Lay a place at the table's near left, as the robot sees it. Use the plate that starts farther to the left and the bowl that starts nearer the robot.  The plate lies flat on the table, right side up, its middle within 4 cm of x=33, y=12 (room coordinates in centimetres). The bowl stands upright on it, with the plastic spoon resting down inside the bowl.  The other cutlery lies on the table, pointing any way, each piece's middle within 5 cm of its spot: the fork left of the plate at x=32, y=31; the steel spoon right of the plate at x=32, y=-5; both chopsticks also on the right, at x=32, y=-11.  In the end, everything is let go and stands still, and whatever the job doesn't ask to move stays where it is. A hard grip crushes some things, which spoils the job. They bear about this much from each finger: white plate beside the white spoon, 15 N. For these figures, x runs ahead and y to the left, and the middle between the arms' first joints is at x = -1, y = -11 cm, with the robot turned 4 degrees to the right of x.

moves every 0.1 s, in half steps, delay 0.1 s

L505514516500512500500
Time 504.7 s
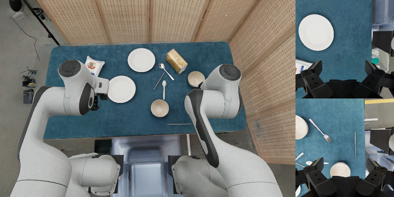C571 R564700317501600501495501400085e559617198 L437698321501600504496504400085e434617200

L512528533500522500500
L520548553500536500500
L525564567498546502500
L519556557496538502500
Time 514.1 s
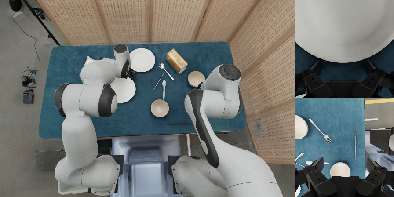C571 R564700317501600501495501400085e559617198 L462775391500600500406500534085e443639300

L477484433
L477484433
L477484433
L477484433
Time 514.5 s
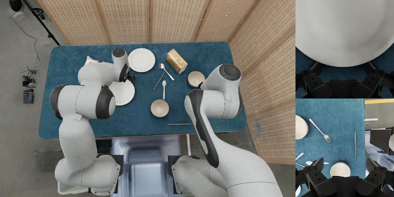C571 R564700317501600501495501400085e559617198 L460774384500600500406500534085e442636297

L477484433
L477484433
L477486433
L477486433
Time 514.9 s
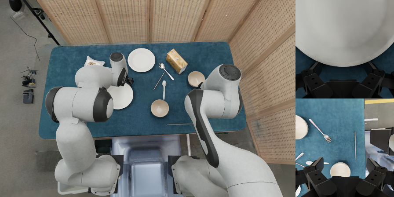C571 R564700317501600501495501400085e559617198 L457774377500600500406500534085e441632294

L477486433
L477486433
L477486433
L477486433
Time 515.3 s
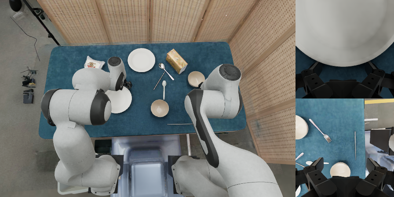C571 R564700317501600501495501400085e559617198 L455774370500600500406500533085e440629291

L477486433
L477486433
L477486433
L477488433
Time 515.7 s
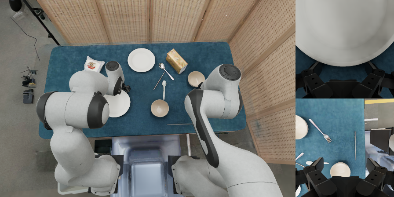C571 R564700317501600501495501400085e559617198 L452774364500600500405500532085e439626288

L477488433
L479488433
L479488433
L479488433
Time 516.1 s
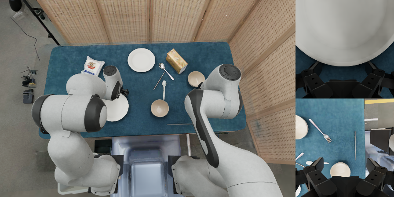C571 R564700317501600501495501400085e559617198 L450774357500600500405500532085e439624284

L482488447
L484488449
L484490453
L486492455
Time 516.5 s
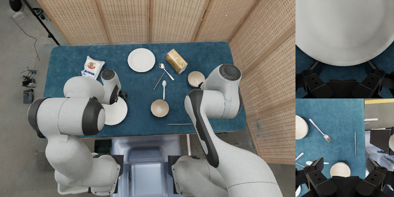C571 R564700317501600501495501400085e559617198 L448774351500600500405500532085e438622281

L488492461
L488492463
L488492465
L488494463
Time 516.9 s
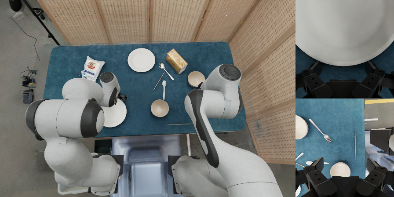C571 R564700317501600501495501400085e559617198 L447774348500600500405500532085e437621280

L488494463
L488494463e485488479
L489494469e485488481
L491492476
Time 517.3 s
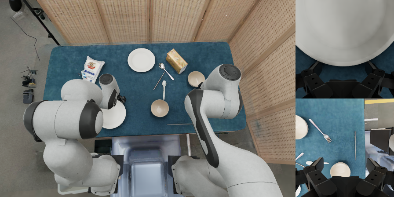C571 R564700317501600501495501400085e559617198 L446774345500600500406500534085e437620279

L493492480
L497492482
L499494482
L497494482
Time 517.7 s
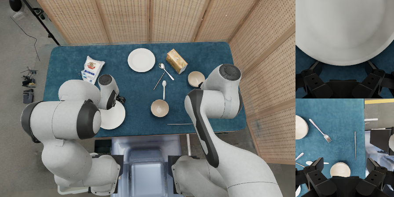C571 R564700317501600501495501400085e559617198 L445774344500600500406500534085e435620278

L497494484
L496494490
L498496494
hold
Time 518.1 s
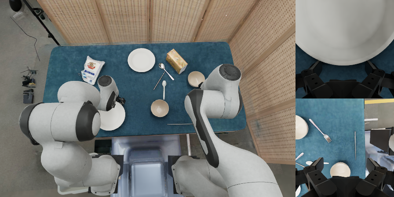C571 R564700317501600501495501400085e559617198 L445773342500600500406500533085e435619277

hold
hold
L500504502
L500504502
L500504502
L500504502
L500504502
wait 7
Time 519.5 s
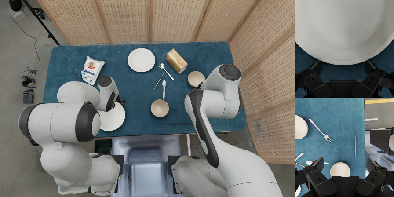C571 R564700317501600501495501400085e559617198 L445773342500600500406500533085e435619276

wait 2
L500498504
R506518510500494500460 L503490516
R509536522500488500460 L509484528
R516562535500480500460 L509462528
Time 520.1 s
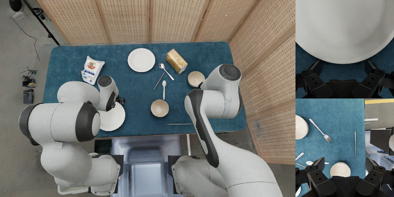C571 R564701318501600501496501400076e559617199 L445772343500600501406499533085e435619276

R522584543498476500460 L509444520
R526592545496474500469 L507430512
R524594545496472500478 L480428491
R524594547496470500487 L453430474
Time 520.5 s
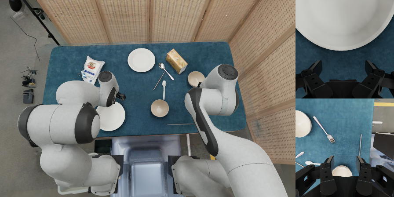C571 R567710324500600502505502400040e560613207 L446767348499600502406499533085e435617274

R522592549496470498500 L428436461
R516570537498478498500 L440452457494502498500
R516570537498478498500 L436460449494502498500
R516570541498476500500 L434464447496504498500
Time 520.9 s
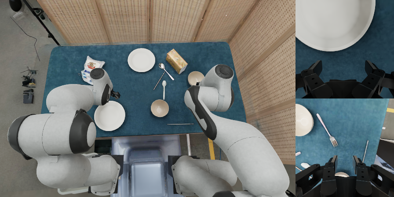C571 R570721330500600501517501401031e561610220 L437760347499600502405499532085e434614267

R520576547498472500500 L427464444
R518562541496478498500 L440468449
R520568545496478498500 L438466449
R520570549498476498500 L436466447
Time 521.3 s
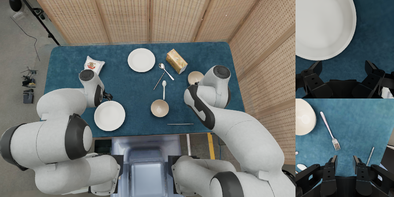C571 R572730334500600501527501404031e562609231 L425757343499600502405498532085e432612262

R522580553498472500500 L429464445496502496500
R518566543498478500500 L446470451
R518570545496480500500 L444468451496502496500
R516574551498480500500 L444468451496504496500
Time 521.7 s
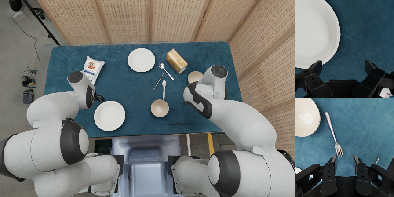C571 R575740339501600501538501407031e563609244 L413754339498600501405498531085e430611257

R517580555498478502500 L440468449496506496500
R514568547498482502500 L460472456496506494500
R516574545498482500500 L454472452496506492500e437496427
R516576545498480500500 L448472448496506490500e428500421
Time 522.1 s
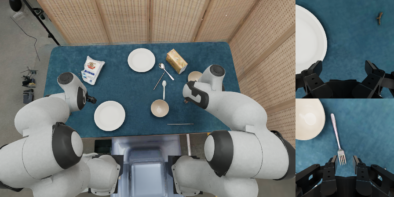C571 R577749345500600501546501411031e563611256 L402751336496600501405495531085e427610252

R518584547498478500500 L444472447496506490500
R514570539498482500500 L468478456497504488500
R512564533498482500500 L470478461499504488500
R511558527498482502500 L466478462497506488500e429514425
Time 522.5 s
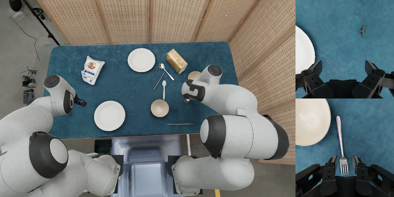C571 R579758350501600500554500416031e563615267 L389747330495600501405495531085e419610244

R507556524500480502500 L454478462496506490500
R505544520500484502500 L469482469496504490500
R503532514500490502500 L467482468497504488500
R501520512500494502500 L465482468497506488500e427530425
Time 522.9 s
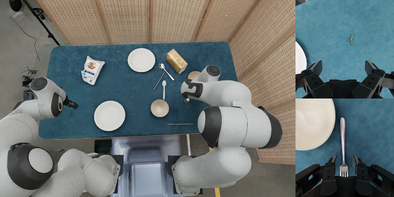C571 R580764352501600499561499421031e563618274 L378744326495600501405495531085e412612236

R502512510 L454482466496506490500
R500510510 L471486473497504488500
R500510508 L469486471499504488500e428542423
R500510506 L465486470497506488500e422550416
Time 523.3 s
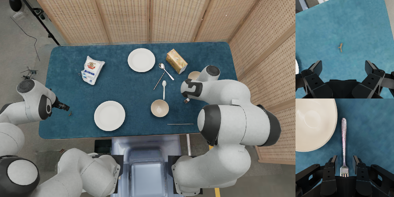C571 R580765352500600499562499422031e563619275 L367741322495600501405495531085e405615228

R502508504 L455484468497506488500
R502506502 L473490477499504486500
L473490477499504486500e424566422
L469492477499506486500e418578418
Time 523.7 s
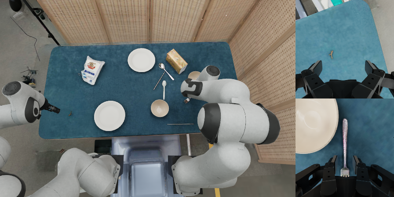C571 R580766353500600499562500422031e563619276 L356738317494600500405495531085e397620219

L457490474499506486500
L475496483501504486500
L473496483501506484500e421598424
L469496481499508486500e415616424
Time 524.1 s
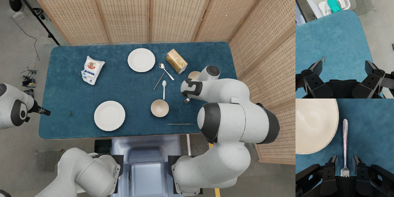C571 R580766353500600500563500422031e563620277 L345734313494600500405494530085e390627210

L457494478499508486500
L474500489503506484500
L474504489503506482500e417642438
L476506489503508482500e416656446
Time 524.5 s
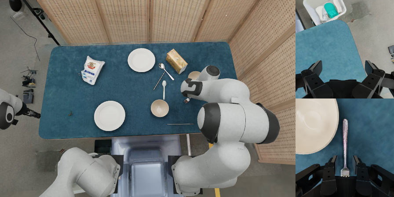C571 R580766353500600500563500422031e563620277 L334731308493600499405494530085e382639201

L478504493503510484500
L486504499505508482500
L500506506505508482500
L506508508503510482500e445644487
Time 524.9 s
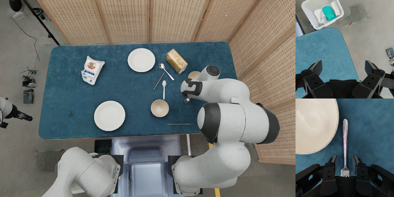C571 R580766353500600500563500422031e563620277 L325729304493600498404494529085e375655195

L510510508501512484500e450634496
L514510511503512486500
L517512513503510484500e462618506
L522514511503510484500e467614510
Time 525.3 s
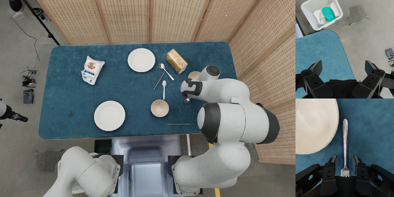C571 R580766353500600500563500422031e563620277 L321728303494600498404495529085e369669193

L520512509503510486500
L520512509503510488500
L523512513503512486500
L529516513501512486500e477598525
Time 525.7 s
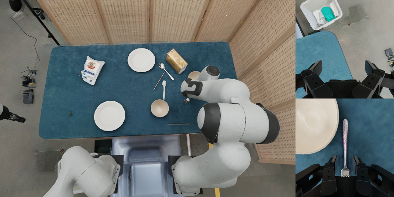C571 R580766353500600500563500422031e563620277 L318727302494600499404495529085e366680193

L533518520503512486500e483574521
L537522520503512486500e489546516
L535518514501512488500
L534514510498512490500
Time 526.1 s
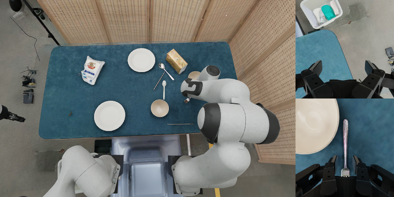C571 R580766353500600500563500422031e563620276 L318728303496600500404496529085e365689195

L534512510498512490500e494514510
L529514513500510492500e496506508
L520512507500508494500e500496502
L514508499498506496500
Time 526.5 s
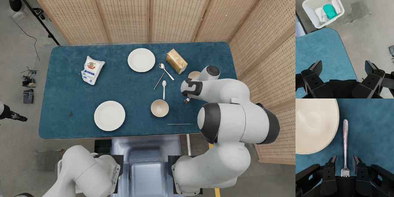C571 R580766353500600500563500422031e563620276 L321729304499600500405499532085e364692197

L508504494e502486494
L504500496e504482492
L500496498e504476490
L500496496e504474490
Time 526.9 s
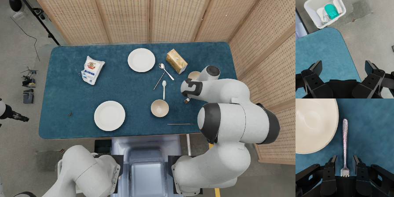C571 R580766353500600500563500422031e563620276 L322730304501600500406501533085e363694197

L500496496e504474490
L500496496e504474490
L500496496e504474490
L498498496e504474492
L498498498e504474492
Le502474494
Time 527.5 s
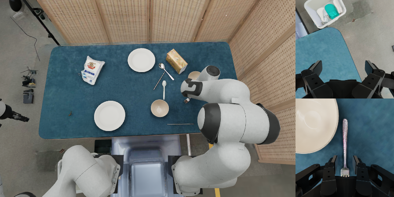C571 R580766353500600500563500422031e563619276 L322730304501600500406501533085e364694197

Le502474494
Le502476496
Le502480496
L498502502e502482496
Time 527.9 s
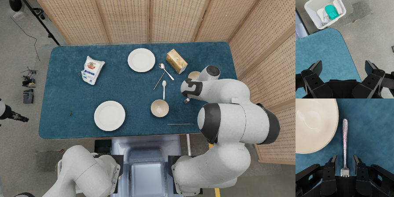C571 R580766353500600500563500422031e563619276 L322729303500600499406501533085e364693197

L498504502e502486496
L498504502e502486496
L500504502e502488496
Le502486496
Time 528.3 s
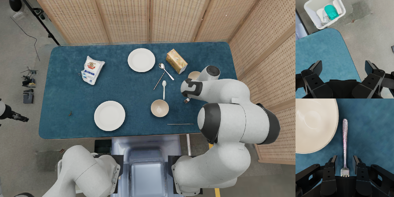C571 R580766353500600500563500422031e563619276 L322729304500600499406500533085e364692197

Le502486496
Le502486496
Le502486496
Le502486496
R500506502
R500510502
R502514504
R502520506 Le500504500
R504526508 Le500504500
R504528508 Le500504500
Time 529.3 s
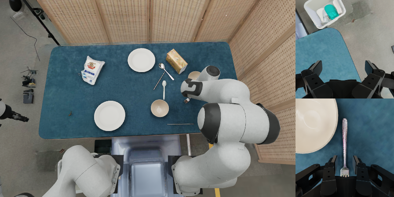C571 R580766353500600499562500422031e563620277 L322729304500600499406500533085e364693197

R504532510 Le500502500
R503532512 L500502504e500498500
R503530514 L500504504e500492498
R501530514 L500502500
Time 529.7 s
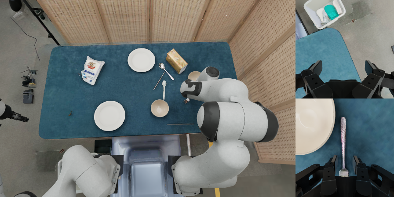C571 R580769352500600499562499421031e563620278 L322729304500600500406500534085e363694197

R501532516
R501530516 Le502482496
R501528516 Le502480494
R501524518 Le502476494
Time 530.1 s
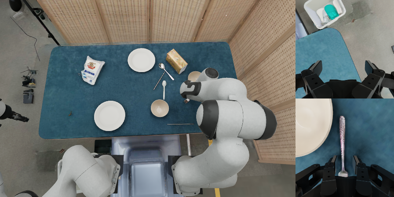C571 R580771352500600499561499421031e563621280 L322730304500600500406500533085e363696198

R501522518 Le502474492
R501520518 Le502474492
R501520520 Le502474492
R501522520 Le502474492
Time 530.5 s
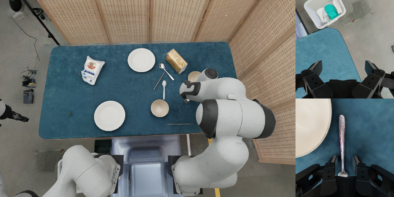C571 R580772351500600499561499421031e563622281 L322729304500600500406500534085e363696198

R501522520 Le502474492
R503522520 Le502474492
R503524520 Le502474492
R503526520 Le502474492
R503528520 Le502474492
R503528520 Le502474492
R503530518 Le502474492
R503532518 Le502474492
R503534518 Le502474492
R500500500500500500500
hold
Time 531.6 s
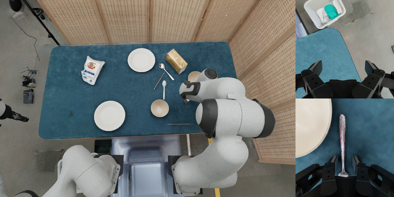C571 R580773352500600499561499421031e563622281 L322729304500600500406500534085e363696198

hold
hold
R500500500500500500469
R500500500500500500469 Le502474492
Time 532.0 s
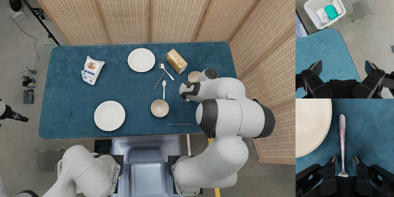C571 R580773352500600499561499421029e563622281 L322729304500600499406500534085e363696198

R500502500500500500473 Le502472492
R500502498500500500482 Le502472492
R500502498500500500491 Le502470492
R500502498500500500494 Le502470490
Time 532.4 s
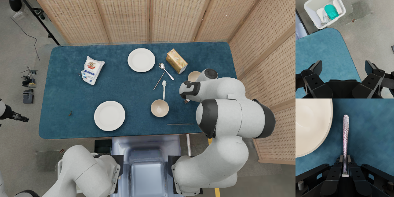C571 R580772352500600499561499421006e563622281 L322729304500600500406500534085e363697198

R500502498500500500494 Le502470490
R500502498500500500494 Le502468490
Le502468490
Le502468490
Le502468490
Le502468490
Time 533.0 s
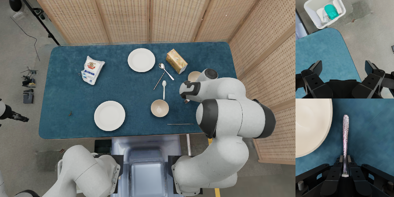C571 R580772352500600499561500421006e563622281 L322729304500600500406500534085e363697198

Le502468490
Le502468490
Le502468490
Le502468490
R504498490
R509492482
R511470480500498500494
R513448483500494500494
R510402490500490500494
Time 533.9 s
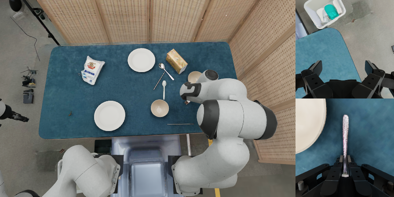C571 R581772349500600499562499421006e564621278 L322729304500600500406500534085e363697198

R506362498500486500494
R484340497502480502494
R462332492502476502494
R433374483502478502494
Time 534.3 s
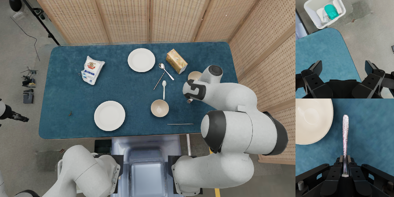C571 R581757349501600498567498426006e564615267 L322729304500600500406500534085e363697198

R411416478502478502494
R397454473500482502494
R421478478498488502494
R423488482498490500494
